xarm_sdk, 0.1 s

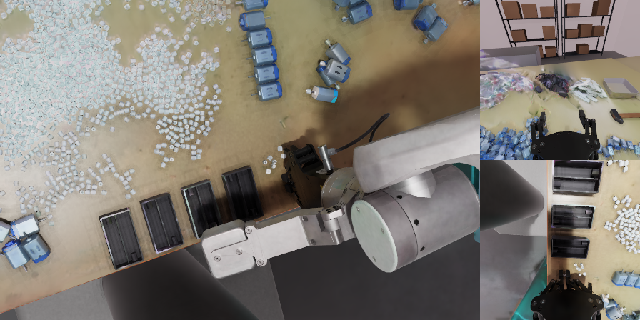R 185 -150 9, 0 0 -100, 100 6 0, 5. L 570 232 254, 96 -13 -26, -14 -99 -1, 70. Camera 346 94 694, -16 -26 -95, -27 -91 30
right.set_servo_cartesian([184.8, -149.9, 9.5, -179.7, -0.1, 93.4])
right.set_gripper_position(61)
left.set_servo_cartesian([569.5, 231.6, 253.6, -177.4, -75.0, -10.4])
left.set_gripper_position(850)

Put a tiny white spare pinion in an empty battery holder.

right.set_servo_cartesian([184.6, -150.3, 22.8, -179.8, -0.1, 93.4])
right.set_gripper_position(0)
